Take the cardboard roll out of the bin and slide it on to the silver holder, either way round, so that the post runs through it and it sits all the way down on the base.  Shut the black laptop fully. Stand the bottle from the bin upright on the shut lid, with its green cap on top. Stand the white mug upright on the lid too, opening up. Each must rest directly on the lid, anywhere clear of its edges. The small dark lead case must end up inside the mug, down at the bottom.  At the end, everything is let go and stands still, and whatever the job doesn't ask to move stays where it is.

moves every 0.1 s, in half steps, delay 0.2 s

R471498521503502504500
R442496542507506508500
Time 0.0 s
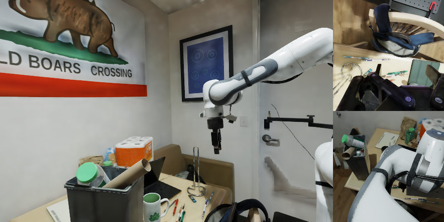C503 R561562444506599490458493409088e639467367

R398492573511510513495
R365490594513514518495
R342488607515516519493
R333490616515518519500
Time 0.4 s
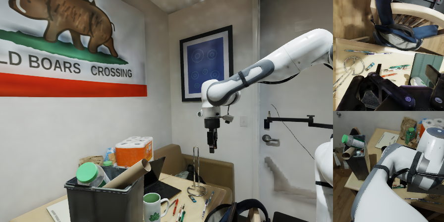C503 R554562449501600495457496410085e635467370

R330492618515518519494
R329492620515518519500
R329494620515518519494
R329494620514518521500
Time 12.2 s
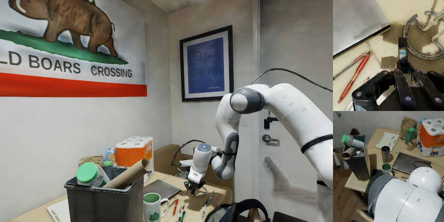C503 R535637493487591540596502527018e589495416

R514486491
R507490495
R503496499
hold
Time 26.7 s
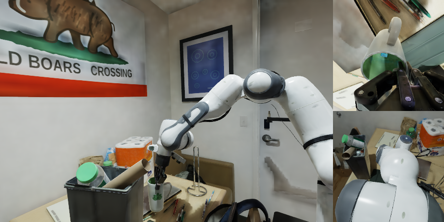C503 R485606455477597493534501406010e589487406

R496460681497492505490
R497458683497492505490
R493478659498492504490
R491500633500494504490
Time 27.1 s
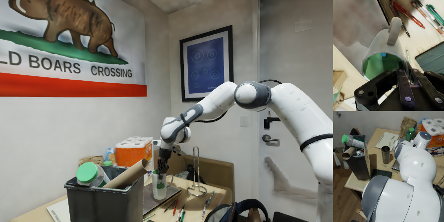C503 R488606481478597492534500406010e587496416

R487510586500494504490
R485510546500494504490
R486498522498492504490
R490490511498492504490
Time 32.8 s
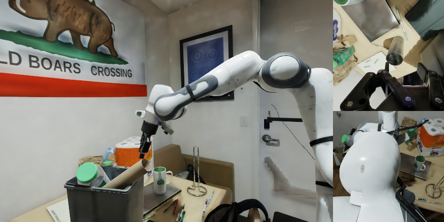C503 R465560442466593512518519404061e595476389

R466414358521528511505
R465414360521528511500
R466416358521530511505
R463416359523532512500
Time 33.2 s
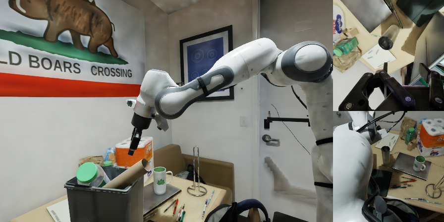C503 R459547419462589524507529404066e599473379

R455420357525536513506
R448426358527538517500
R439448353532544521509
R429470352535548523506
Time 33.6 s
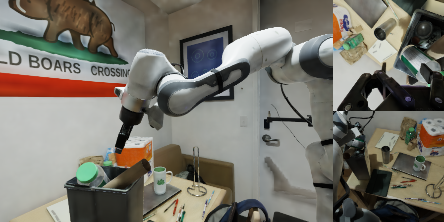C503 R456536395461584539493539408072e600472372

R417514362538552527512
R409550371539556529507
R407574436531546527507
R408582495522536523500
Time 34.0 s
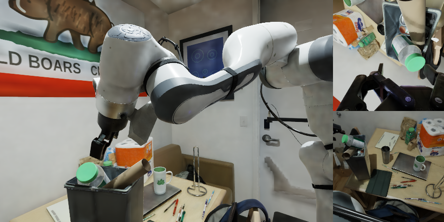C503 R452533371464571561472554420084e591477365

R425552531514526516500
R447514537509518514500
R465484520505514512500
R478470504503510511500
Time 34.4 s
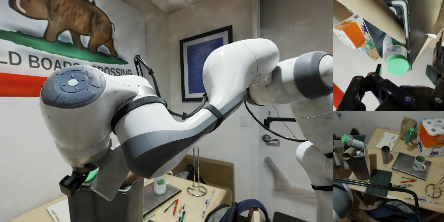C503 R443547366469562572458559431088e576487359

R482472500504508509500
R485480499504508509500
R486488497505506507500
R488494498502504505500
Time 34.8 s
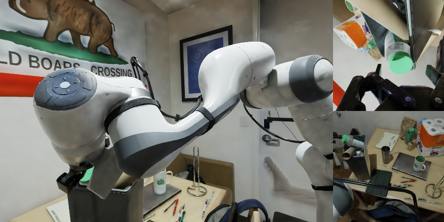C503 R441546368470561573455559433088e573490358

R489496499
R495496502
R496494503
R502496501
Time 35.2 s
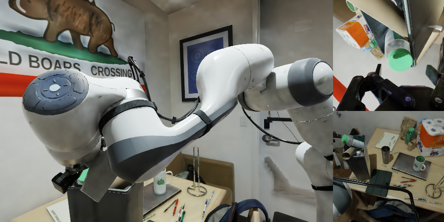C503 R440545367470559575452559435088e572491357

hold
hold
hold
hold
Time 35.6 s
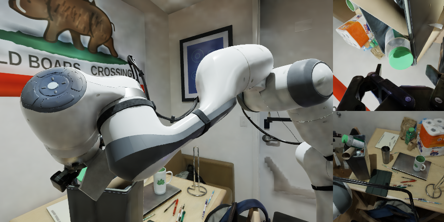C503 R439544367470559575452558435088e571492357

hold
R504502502
R504502502
R504502502
R495514518506500501500
R488526532510498503500
R482534543512498504500
R477540544509498505500
R473538542504498505500
R473534538
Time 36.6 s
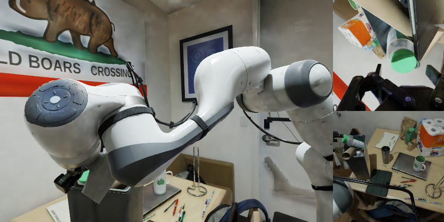C503 R439547371470556577452561437088e571492358

R478522525
R484512514
R487506502502498505500
R489504499502498505500
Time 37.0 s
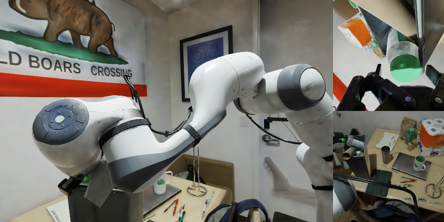C503 R437551377470555578452562438088e569494360

R489504499
R490504497
R492504498500498504460
R495502497501498503460
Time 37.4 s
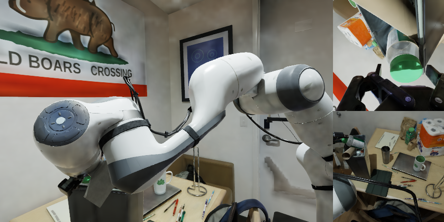C503 R436552377470555578452562438088e569494360

R496500498501500503460
R498498499500500500460
R500498500500500500460
R500500500500500500460
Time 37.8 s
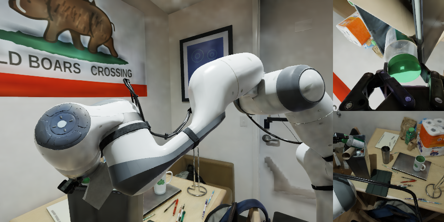C503 R435552377468554578451561438063e569494360

R501474498500500500460
R501448498498500499460
R500416500496500500490
R501392503492500498490
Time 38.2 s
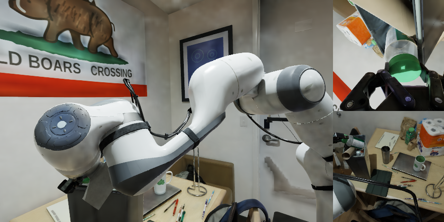C503 R435552377468554578451561438061e569494359

R504372509479500493490
R506360514466500491490
R505364521458500489490
R506372523455500490490
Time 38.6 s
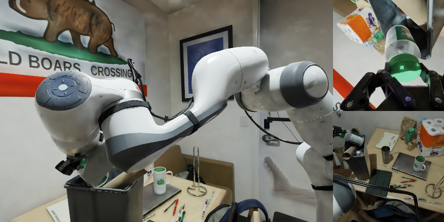C503 R434538377467557575450557435061e571492360

R504418513466498491490
R503460504478498491490
R502494496487498491490
R502508492491498491490
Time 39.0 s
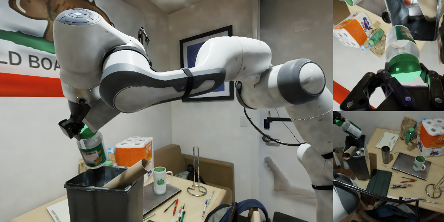C503 R434519381467569565449545427061e572490363

R501510494493496492490
R502506496493498492490
R503500499495498493490
R501496503
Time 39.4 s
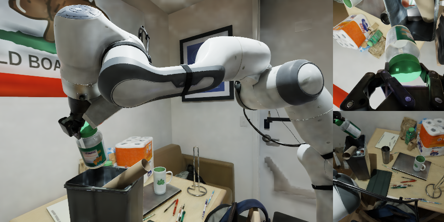C503 R435520380468571563451544425061e572491363

hold
hold
hold
hold
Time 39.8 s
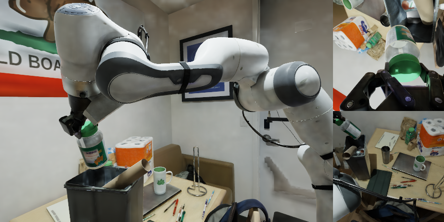C503 R435519380470573561452544424061e570492363

hold
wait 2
R508488531
R516476565499502502490
R530470615495506502490
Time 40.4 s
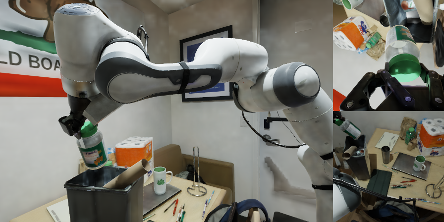C503 R435520381470573561452544424061e570492364

R541466650489506503490
R550484668484510505490
R558504675481514506490
R563540664477520506490
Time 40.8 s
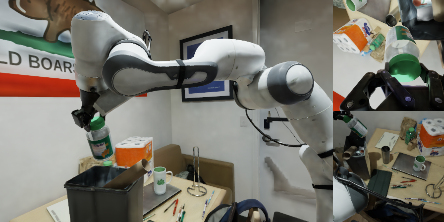C503 R437516396472576559449540424061e572490369

R565570652472524506490
R564598637469526507490
R562614627468528506490
R557624620471526508490
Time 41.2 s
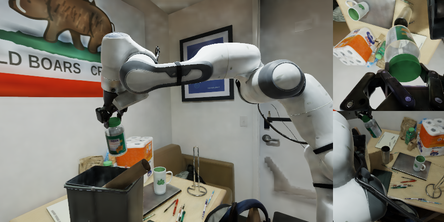C503 R443521423476583550440528425061e577486380

R554628616474526507490
R550632612478524507490
R544638609480522508490
R538642608483520507490
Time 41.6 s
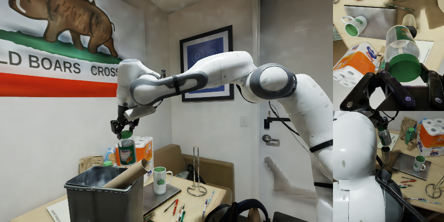C503 R450539442481590539431516429061e579486388

R534644608483518507490
R531644609486516506490
R528644610486514506490
R525642608488512505490
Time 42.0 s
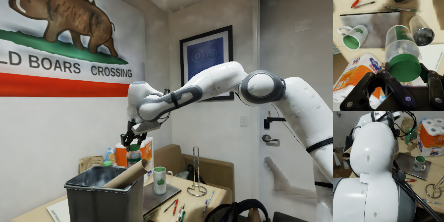C503 R455560459483593532425508435061e579490396

R522642604490510506490
R515636584493508505490
R507628569495506504490
R499614545
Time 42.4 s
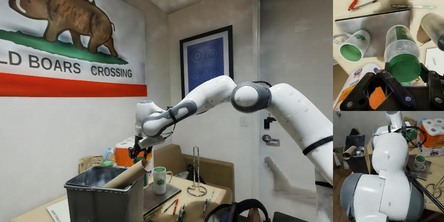C503 R460582475483595527421503439061e576498404

R493602530
R492576519
R494556515
R495536513
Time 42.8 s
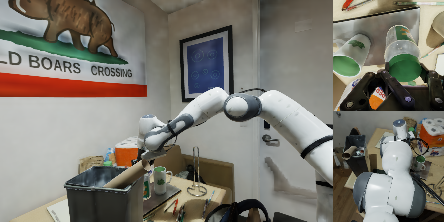C503 R461601481484596524420501440061e572506410

R498526512
R498524512
R500524513
R500518513
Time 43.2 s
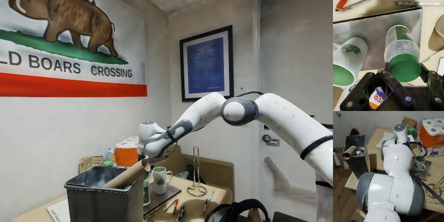C503 R461607481483596524420501440061e571509411

R501514512
R502514510
R502514510
R503514508502504501528
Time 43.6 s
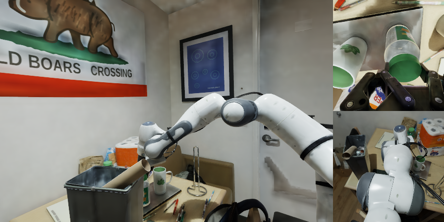C503 R460608482482595524420500440061e571510411

R504514505502504501528
R504514502500504500528
R503508499500502500520
R499494497499502502510
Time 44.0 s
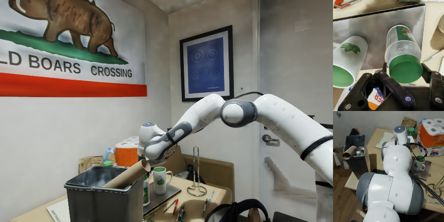C503 R461610483482595526420501440073e570510411

R497482496
R499480497
R502482496
R503486495
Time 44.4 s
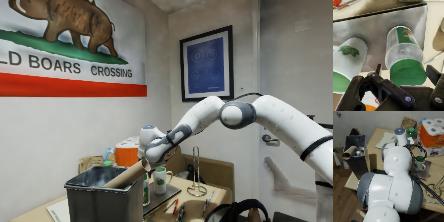C503 R460612483482595526419501441088e569512411

R505492496
R507498495
R508504493
R508504493
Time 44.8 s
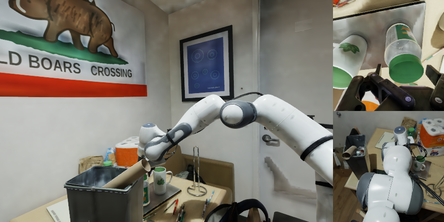C503 R460610483481595526419500441088e570511411

R507504495
R505502494
R505500496
R502498496
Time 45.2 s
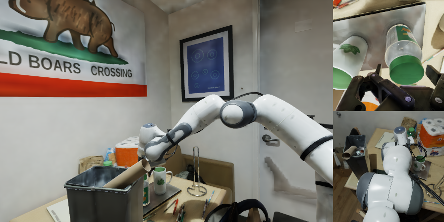C503 R460610483482595526419500441088e570511411

hold
hold
hold
hold
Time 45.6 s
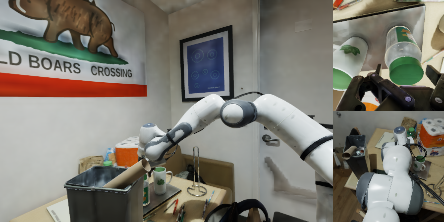C503 R461610483482595525419501441088e570510411

hold
R504470497
R505438494
R515400481500498500500
R523374469500496500500
R543374435504486502500
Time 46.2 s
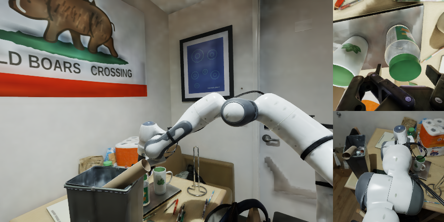C503 R460606482482595526419500441088e571508410

R563384406504478505500
R580398382506474505500
R590404371507470508500
R595406369507470508500
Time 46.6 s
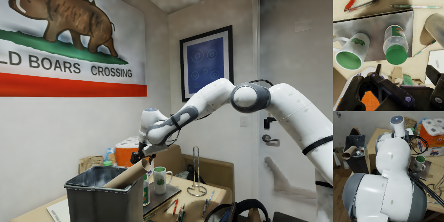C503 R463587474479594526422500437088e579494403

R598404369509468509500
R596404372510468512500
R594402373510468512500
R590402376511468513500
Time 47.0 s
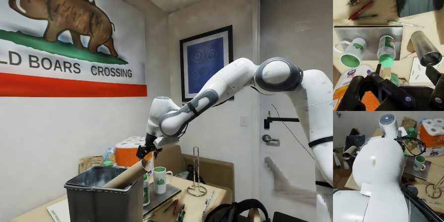C503 R474573454472593525431499427088e595478391

R585402377511468513500
R578400376513466514495
R573400373512464515495
R564402369513462518495
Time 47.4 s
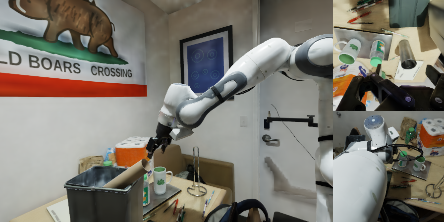C503 R486559434465591522443498418087e613469376

R556402367515460519500
R543408362515458519500
R531412358515456519500
R510422352513458518500
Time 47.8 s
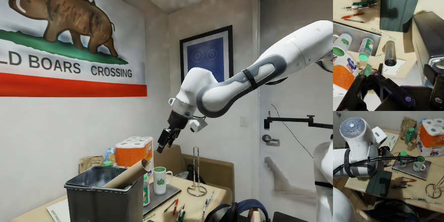C503 R495546412456588519460499409082e633467362

R491430349511462517500
R464450353509470514494
R439468358507476513494
R421504400504486509495
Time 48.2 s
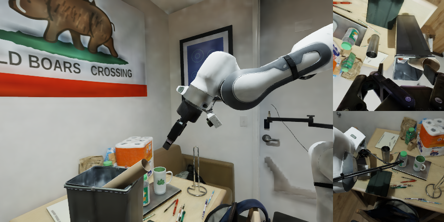C503 R498536388446583514478503402081e647469356

R407530440501492507500
R417526477499496506500
R429512501499498506500
R441492510499500506500
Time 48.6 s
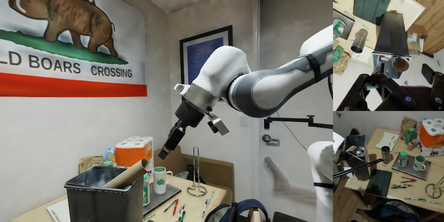C503 R494538372444582512486505401075e646470354

R449478507501500507500
R455472504503500508500
R458472503503500508500
R465480502
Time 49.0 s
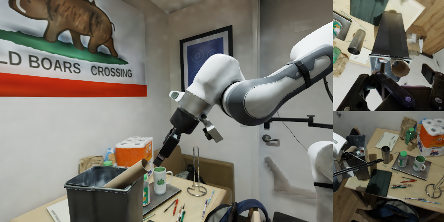C503 R490542372444582511487504401075e641468356

R474488502
R484496501
R493500501
hold
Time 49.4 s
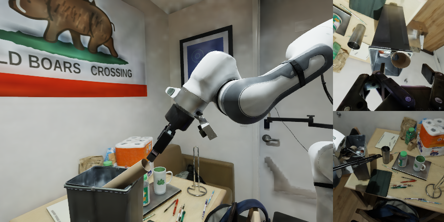C503 R486539372441580512486504401075e639468356

R505500498
R505498498
R507498499
R506498501
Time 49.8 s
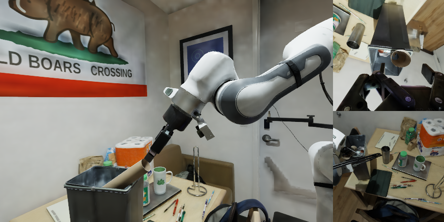C503 R485539372441580511486504401075e637468357

R506498501
R506498501
R506498501
R506500501
R506502501
R506504501
R506504501
R506504501
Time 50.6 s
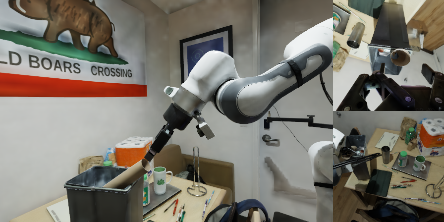C503 R485538372441580512486504401075e638468356

R504502500
hold
hold
hold
hold
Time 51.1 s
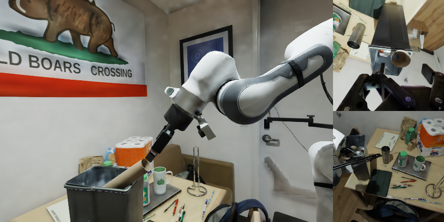C503 R486539372441580512486505401075e638468356

hold
R487520504
R474540507498498499500
R461554509
R450562510
R446560508
R447554506
R456534502
